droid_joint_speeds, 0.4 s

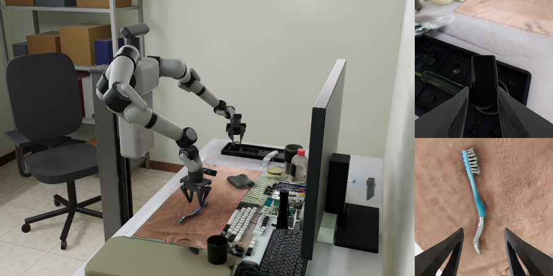R joints -53 59 -80 -106 15 48 -35, 360 -244 56, 1 0 -100, 96 -26 1, 52. L joints 4 73 -19 -59 47 -46 -78, 303 453 49, 32 -76 -56, -92 -39 1, 36. Camera 936 -1643 863, -33 88 -34, 93 35 0

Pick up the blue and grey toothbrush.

[0.00, 0.00, 0.00, 0.00, 0.00, 0.00, 0.00, 0.42, -0.01, -0.12, 0.08, 0.11, -0.08, -0.01, -0.06, 1.00]
